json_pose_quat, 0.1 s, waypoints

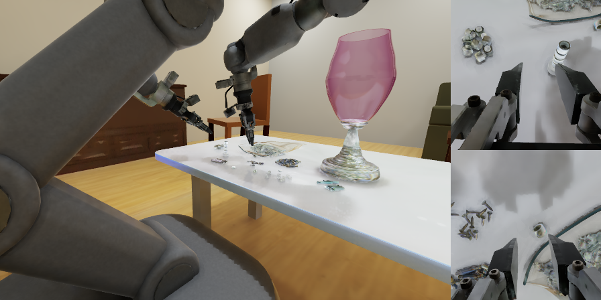R 324 38 63, 16 -11 -98, 59 81 0, 30. L 237 182 98, 76 -21 -61, -26 -97 0, 29. Camera -287 -452 217, 68 70 -23, 72 -70 0
{"right": {"position": [0.324, 0.038, 0.063], "rotation": [0.091, 0.308, 0.947, -0.028], "gripper": 0.030}, "left": {"position": [0.237, 0.182, 0.098], "rotation": [0.057, 0.890, -0.118, 0.437], "gripper": 0.029}}

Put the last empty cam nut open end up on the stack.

{"right": {"position": [0.327, 0.037, 0.053], "rotation": [0.157, 0.205, 0.965, -0.032], "gripper": 0.029}, "left": {"position": [0.237, 0.181, 0.097], "rotation": [0.058, 0.890, -0.118, 0.438]}}
